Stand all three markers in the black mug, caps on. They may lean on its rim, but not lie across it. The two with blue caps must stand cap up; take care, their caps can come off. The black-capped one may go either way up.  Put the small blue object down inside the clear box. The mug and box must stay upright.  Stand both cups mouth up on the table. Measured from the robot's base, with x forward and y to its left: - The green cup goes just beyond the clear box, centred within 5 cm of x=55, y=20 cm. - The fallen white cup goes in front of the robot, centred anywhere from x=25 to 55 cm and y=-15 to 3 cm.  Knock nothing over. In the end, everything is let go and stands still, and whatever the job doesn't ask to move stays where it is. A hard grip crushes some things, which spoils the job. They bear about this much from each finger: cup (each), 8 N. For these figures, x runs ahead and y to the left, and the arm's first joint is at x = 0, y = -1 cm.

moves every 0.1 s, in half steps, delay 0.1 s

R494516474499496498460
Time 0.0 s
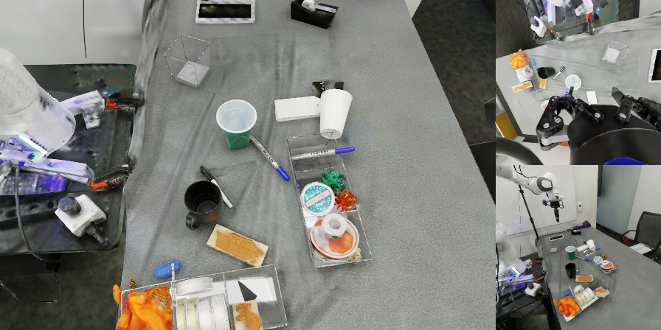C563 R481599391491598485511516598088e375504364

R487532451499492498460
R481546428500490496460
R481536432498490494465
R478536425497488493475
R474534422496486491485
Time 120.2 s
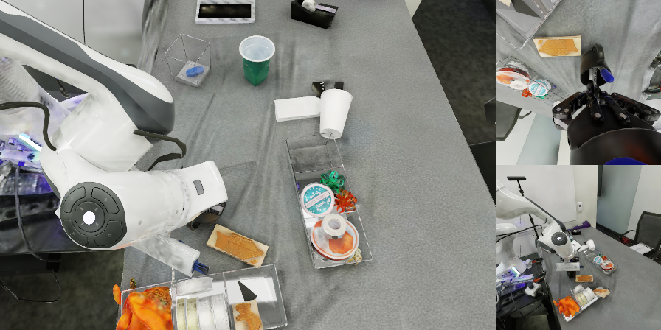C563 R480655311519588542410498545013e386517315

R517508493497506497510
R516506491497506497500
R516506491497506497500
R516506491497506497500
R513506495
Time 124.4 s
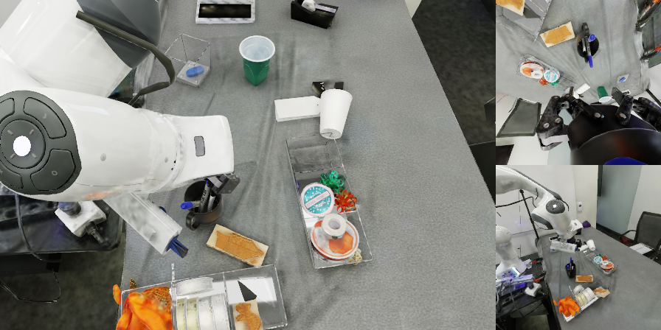C563 R486623315522587543426486566088e379507338

R565542527498556527500
R567540527498556527500
R570536523498556527500
R571536525498554527500
R572538527498554527500
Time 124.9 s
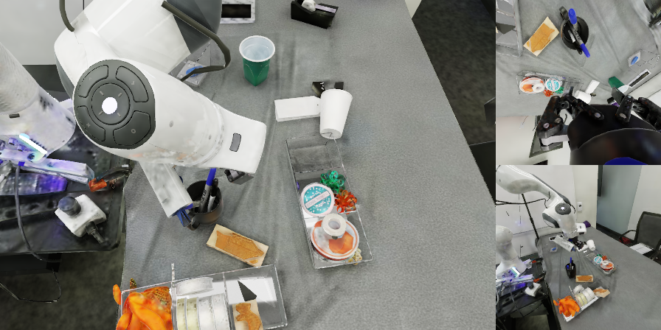C563 R495629324521589541455472585088e395507351

R571538531501554528500
R569538532501554528500
R568538535502554527500
R568538535504554526500
R568538535504554526500
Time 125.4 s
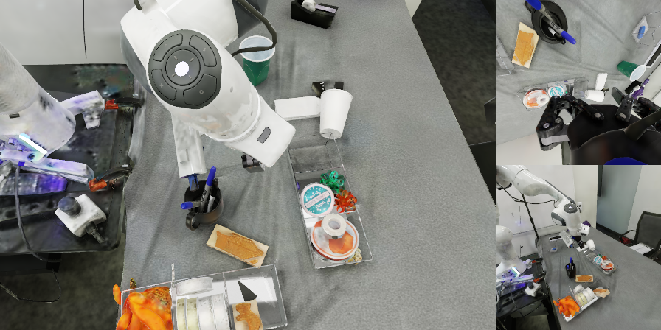C563 R506635333519591537489464593088e408511364

R568538535504554526500
R568540535504554524500
R569540537505554524500
R570542538505554524500
R570542538506552526500
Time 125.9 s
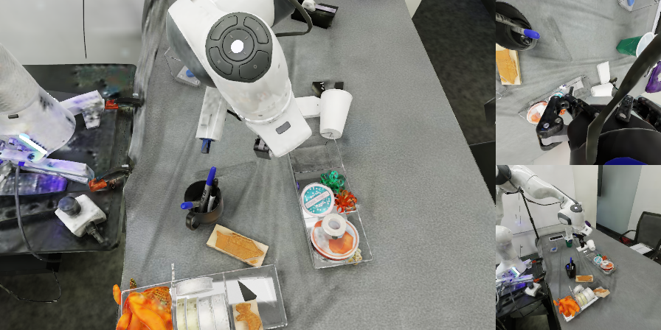C563 R515639342517592536524461589088e417517374

R571544540506552526500
R571546540506554526500
R571548542506554526500
R571548542506554526500
R570550545506552526500
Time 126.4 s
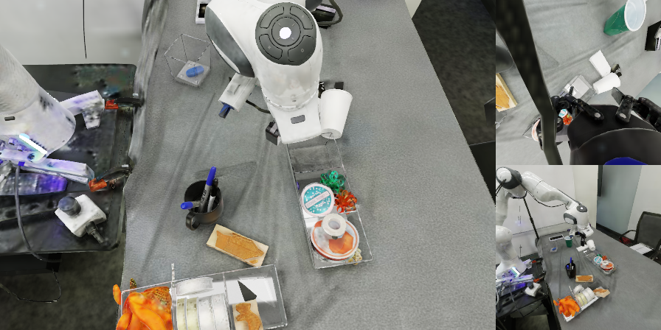C563 R526644351514593535557463573088e425525380

R570550545508552525500
R570552545508552525500
R568552545508554525500
R569552547508554525500
R568554550508552525500
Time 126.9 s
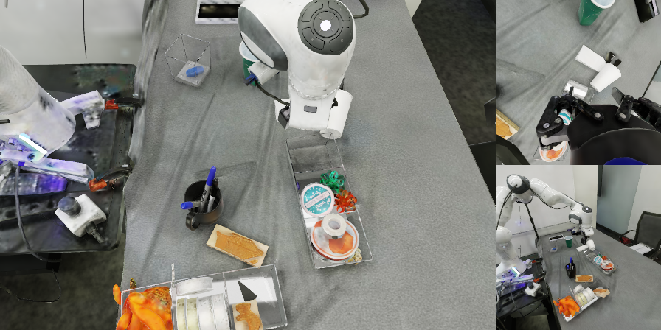C563 R536649360512593535582470549088e432534384

R567556553508552525500
R567558553508552525500
R567558553509552527500
R565558553511552526500
R562558550510548524500
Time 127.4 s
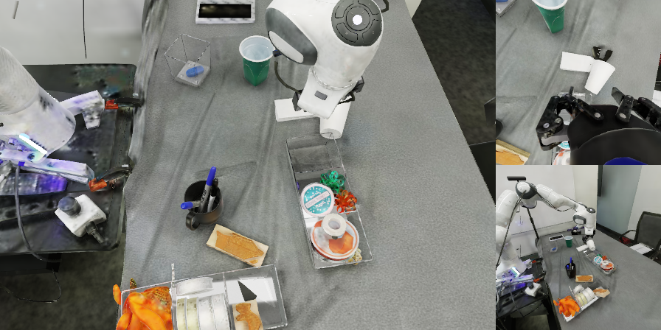C563 R547654369511593536597482518088e438543386

R556556546509544522500
R547554541508536520500
R533546532506524515500
R527544528507520512500
R522542528507518512500
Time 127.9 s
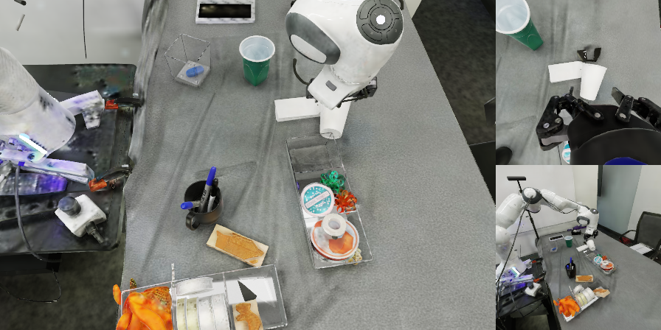C563 R555658375510593536599491494088e443551386

R518540529507518512500
R516540528506516510500
R516542528506516510500
R514542529506514510500
R514542529506514510500
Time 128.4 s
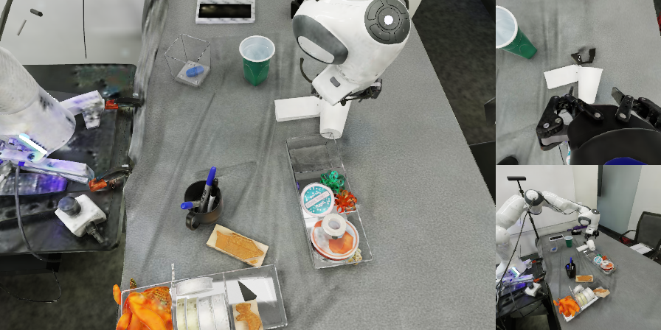C563 R559659377510592537599495484088e445554385

R510540524506510510500
R505538522506508508500
R501536519505504507500
R499536518504502505500
R497536519504502505500
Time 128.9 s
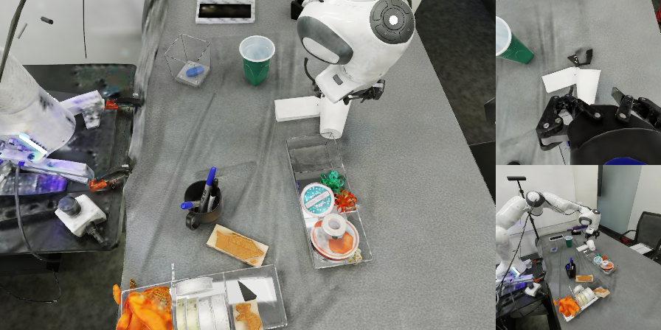C563 R561660379510592537598498480088e446557385

R497536519504502505500
R497532514504502505500
R499522507
R501510502
hold
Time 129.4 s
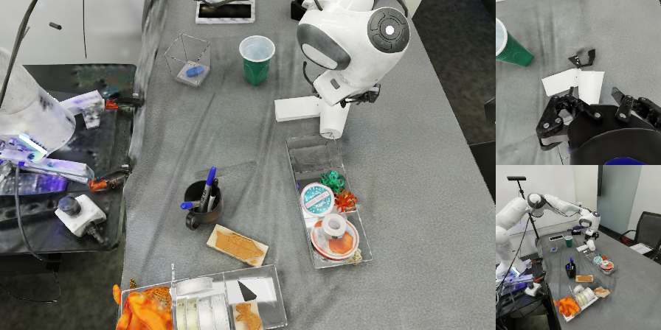C563 R560665381508592538598500479088e447559385

R503492501
R501492502
R498494501
R496498500
R496498500
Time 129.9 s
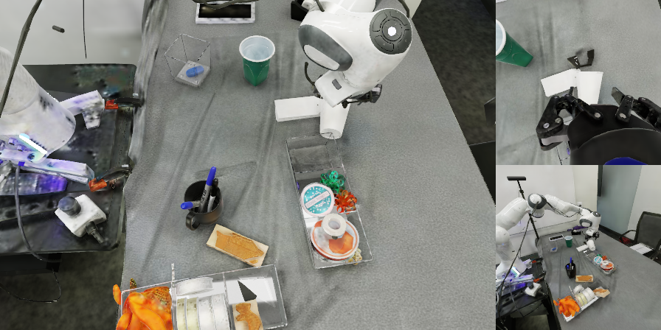C563 R561664381508592539598500479088e447560385

R496498500
R496498500
R496498500
R496498500
R496498500
R496498500
R496498500
R496498500
R496498500
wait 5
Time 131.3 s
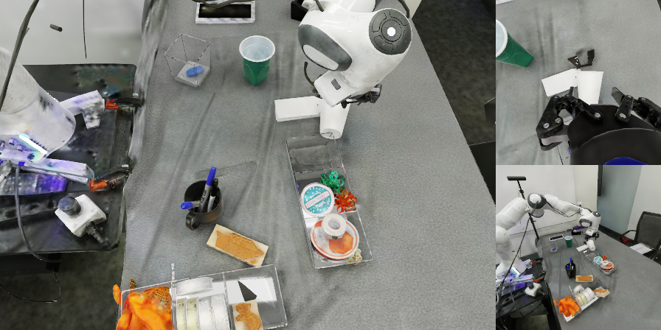C563 R560664381508592539598501478088e447559385

hold
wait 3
R503524503
R506546508
R506562510
R513574505
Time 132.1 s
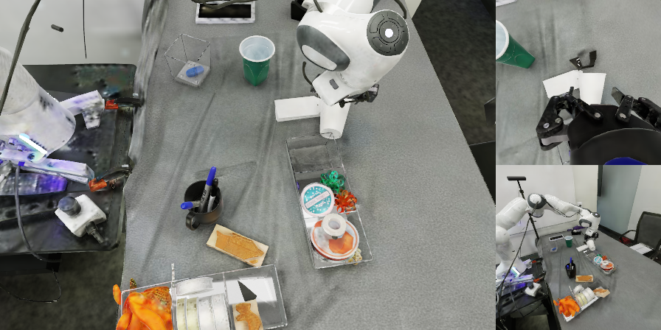C563 R559666383507591540598502479088e447560385

R519576499
R522572495496502495500
R526564494498502494500
R528560495498500494500
R524554496
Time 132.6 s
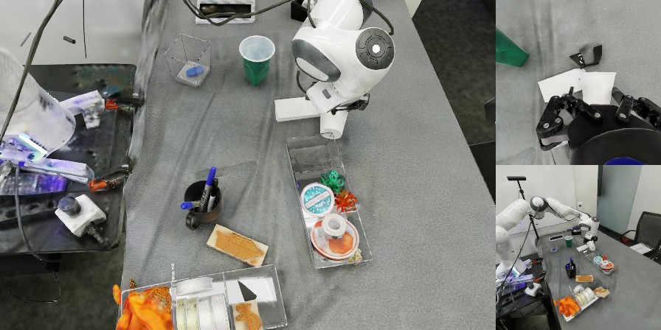C563 R558676384507592539598502478088e449564385

R522554495
R524548495
R526542494500500494500
R528532495500502494491
R528524495500502494491
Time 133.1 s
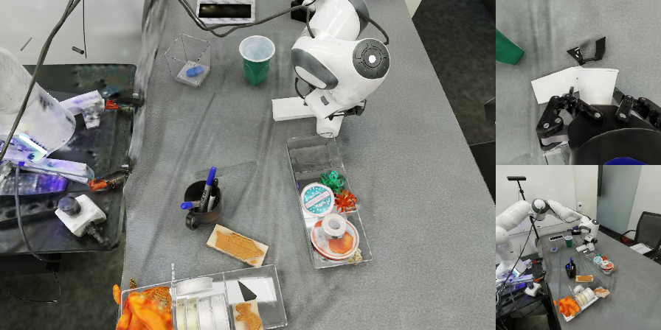C563 R558682384506592539598503479087e450567384

R528520495500502494493
R526518496500502494500
R526518496500502494500
R526518494500502494500
R522518495
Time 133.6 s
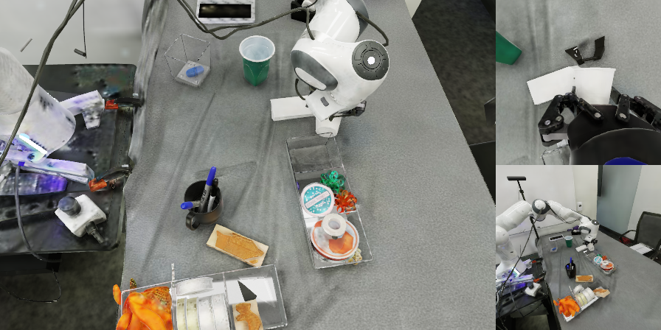C563 R559683384507592539598502478079e450568384

R516514496
R510508498
R504500500
R503494514
R504492526
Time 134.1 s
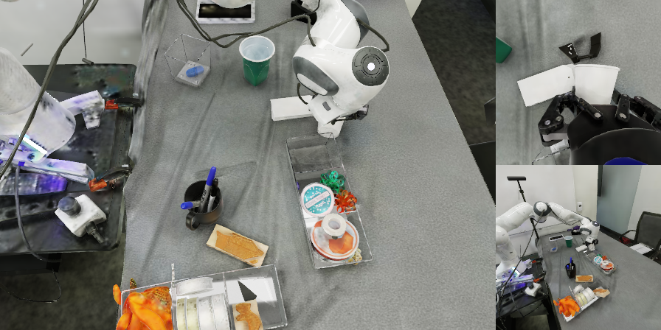C563 R561685383509592539597500478079e451572383

R506492534
R504494537
R502492536
R500488532
R498482527497504503500
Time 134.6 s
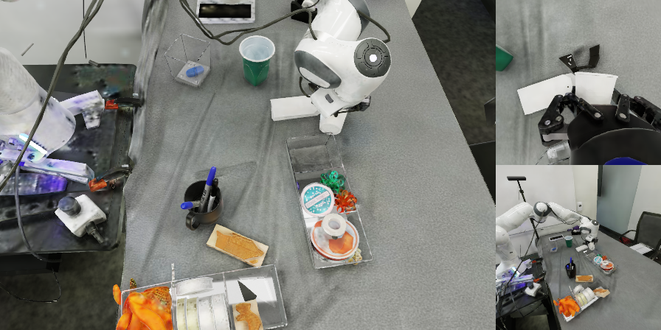C563 R563683390510591540598499479079e451572384

R498476522495504504500
R495464515495504504500
R492454507496504506500
R488444503496502506500
R484436498496502506500
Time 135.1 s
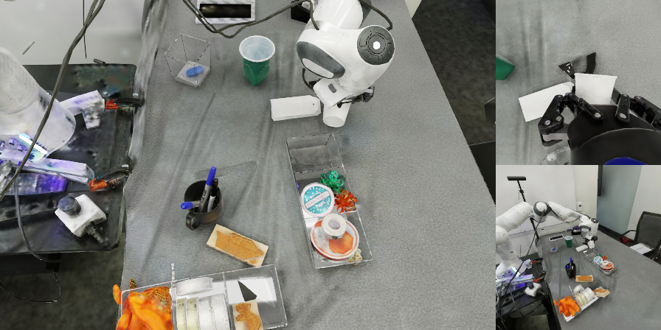C563 R566679394511591541598498479079e450571385

R478426494499502507500
R472418490499502509500
R463410485500502511500
R457404479500502511500
R454402478501502513500
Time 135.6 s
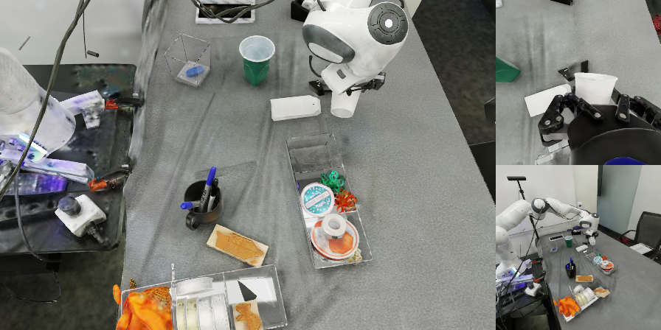C563 R569667394513590541598495479079e449565384

R452402477503502512500
R452430483501502513500
R452458487501504513500
R451482492499504513500
R454496493499502513500
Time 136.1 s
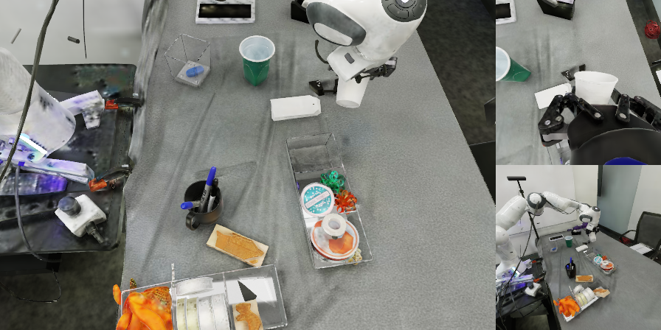C563 R568654392514589543598495479079e447557382

R455498497496502512500
R458494498498502512500
R465492499497502510500
R473492498499502507500
R483494496
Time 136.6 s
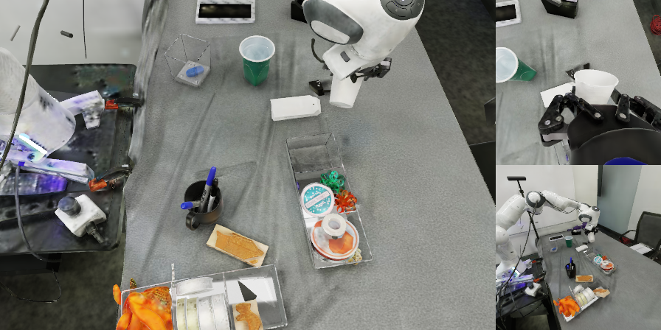C563 R564654392510590542598499478079e446555383

R493498494
R500502494
R503504497
R504504498
R504502500
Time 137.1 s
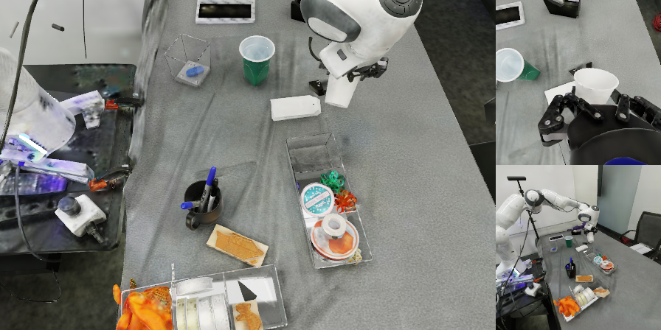C563 R562653391509590542597501477079e445553383

R506502500
R506502500
R506502500
R506502500
R506502500
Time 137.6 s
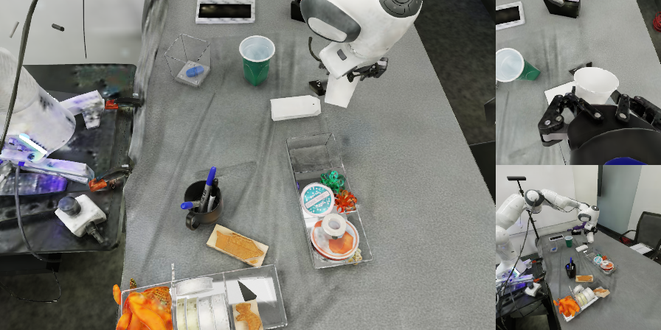C563 R562653391509590542597501478079e445553383

R506502500
R506502500
R506502500
R504504500
R504504498
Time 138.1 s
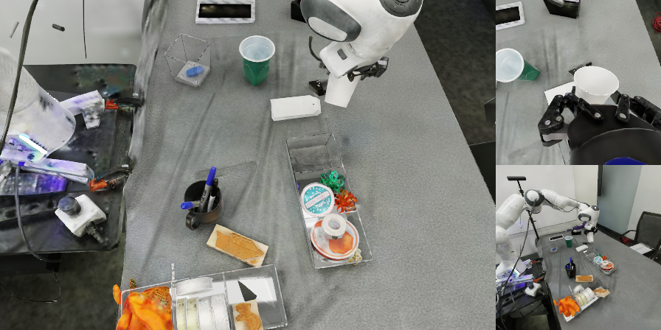C563 R562653391509590542597500478079e445553383

R504504498
R504502498
hold
hold
hold
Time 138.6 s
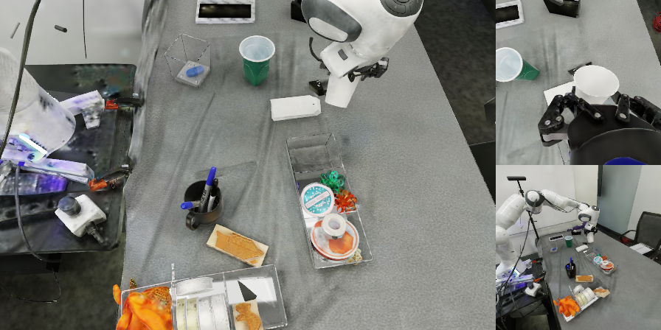C563 R563653391509591541598500478079e445553383

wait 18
R475486491507494501500
R449472482513486501500
R424458473520480501500
R428456478518482501500
R415450478522480502500
R405450480524478501500
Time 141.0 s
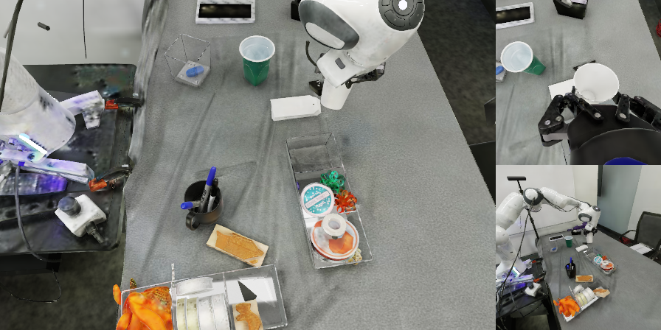C563 R558650387506588546599502484079e444549380

R391452478524474501500
R409462483520480501500
R404464481522478500500
R399468481522476502500
R389470476524474501500
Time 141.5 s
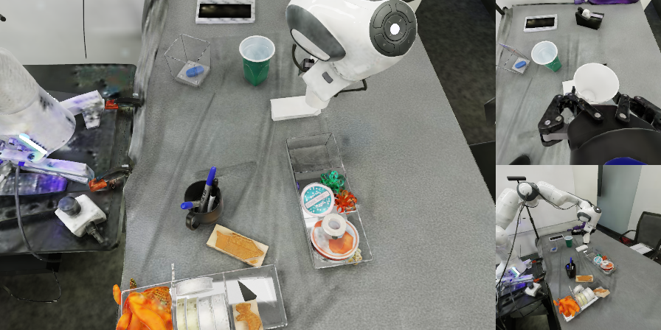C563 R545644382499583556600504496079e440540375

R409474479520480501500
R407476478522480500500
R400480478523478499500
R391484476525476498500
R412486480521482498500
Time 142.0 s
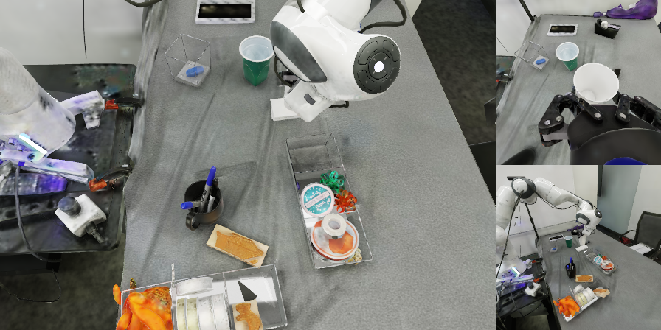C563 R531642376490575565599506509079e438535369

R411492478521482498500
R407496478521480498500
R396502473522476500500
R416500480519482499500
R415502478519482499500
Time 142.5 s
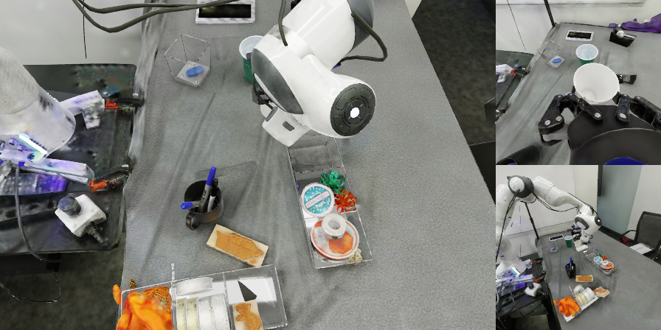C563 R516644371481567571598506521079e437533364

R411506478521480498500
R401510474523478497500
R420506479518484497500
R434526482516488498500
R442546485514488497500
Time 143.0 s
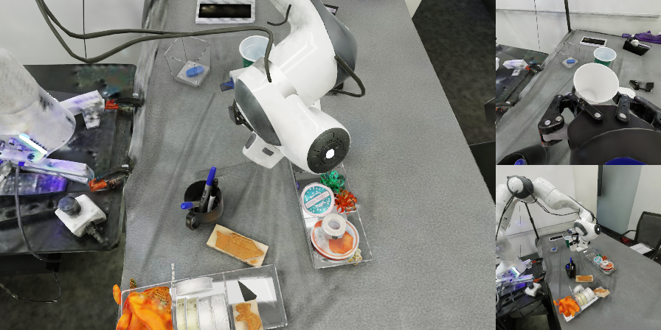C563 R503647365473560575595503532079e438534359

R445562488513488499500
R458580491508490499500
R472592494506494500500
R485576495
R498566496
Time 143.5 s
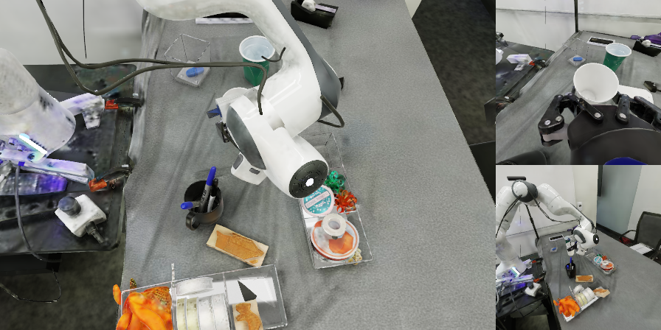C563 R495658364468555577593502537079e441539357

R508556494500500494500
R514550497500500494500
R514546497501502493500
R514544497501502493500
R513544495501502493500
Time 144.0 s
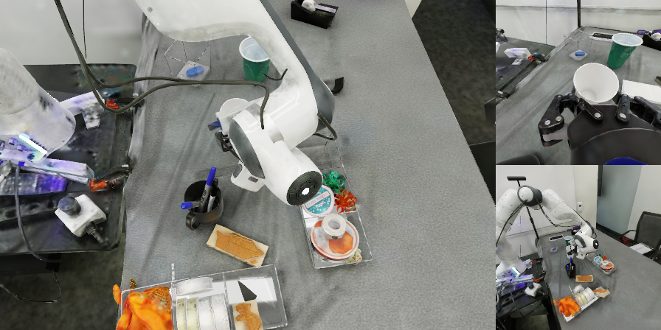C563 R494667364466554577592503539079e445545356

R512532493501502493509
R513522495500504494509
R511514495500504494507
R511510495500504494500
R511508495500504494500
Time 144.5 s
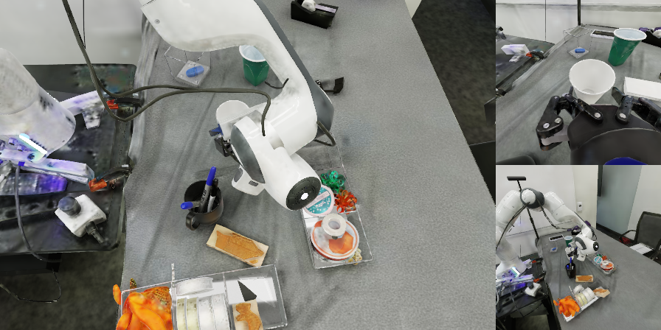C563 R494671364466554577592503539088e447547356

R509508496500504494500
R507508497500502496500
R502506499
R500504500
hold
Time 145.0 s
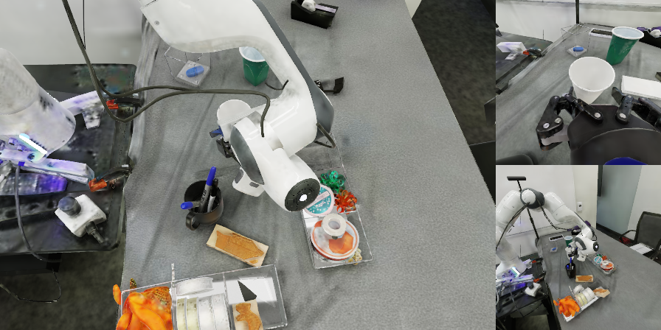C563 R495672364468555577593501538088e447547356

R504492488
R508482477
R515472462
R516460450
R516452444
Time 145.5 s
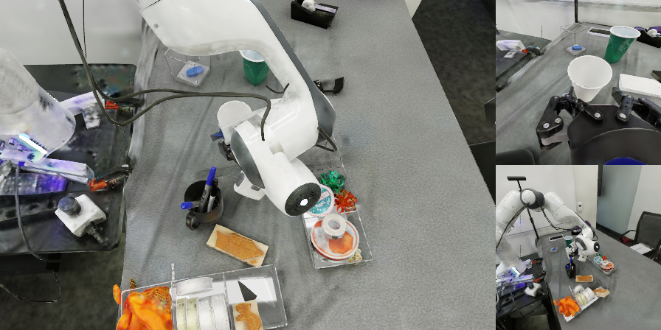C563 R497671361470556577593499536088e447548354

R511444442
R508424445500496506500
R505408450499494507500
R501382456499496509500
R500360463497496510500
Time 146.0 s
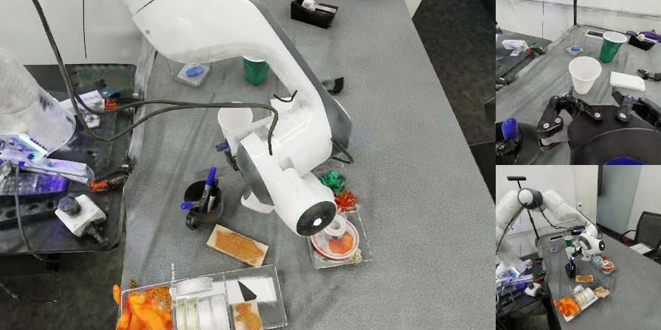C563 R502662351472556578593496536088e445546349

R495346472497496510500
R491340478497496510500
R484382487497496510500
R480426493497498510500
R477464496497498510500
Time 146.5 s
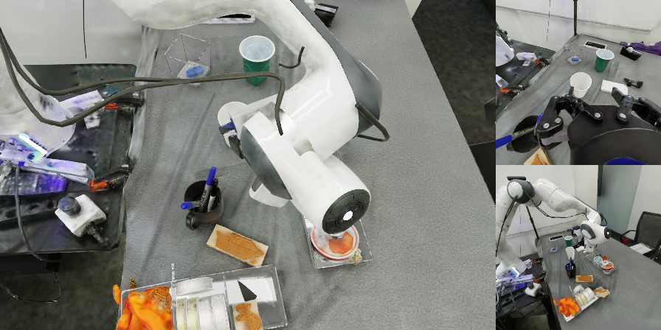C563 R505639346472556578593496536088e440538347

R474486500498498512500
R472490501498496512500
R474490500498496512500
R480490499497498510500
R489492500
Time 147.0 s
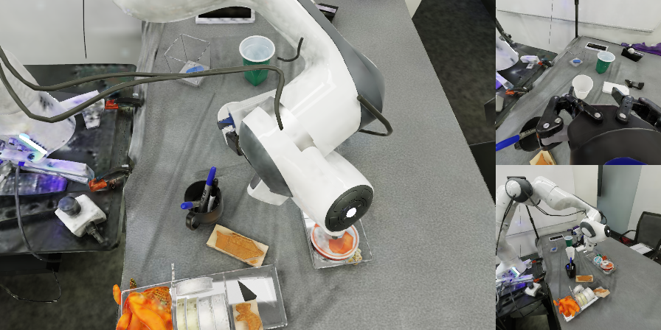C563 R503637346470555578593499537088e439536347

R494492500
R498492501
R500494500
R501496502
hold
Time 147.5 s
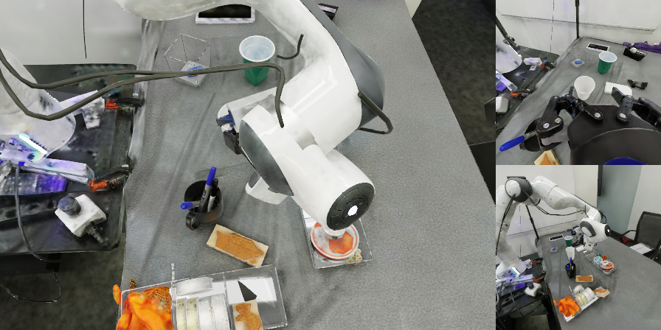C563 R502636346468555577593501537088e439536347

hold
hold
hold
hold
hold
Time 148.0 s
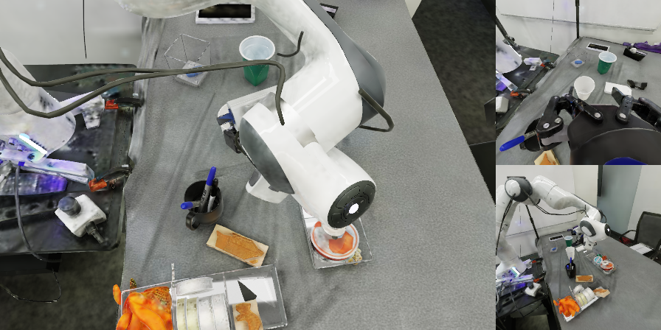C563 R502636346468555577593501537088e438536347

hold
hold
hold
hold
hold
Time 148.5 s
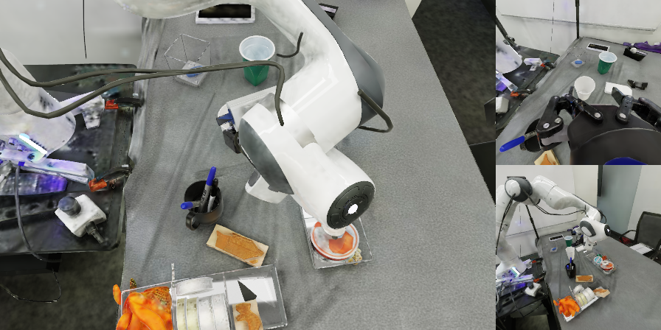C563 R502636346468555577593501537088e438536347

hold
hold
hold
hold
hold
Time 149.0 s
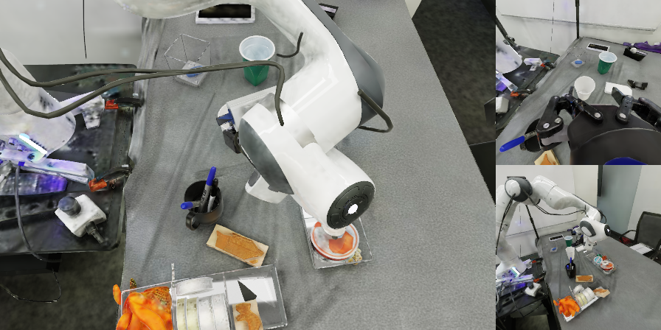C563 R502636346468555577593501537088e438536347

done
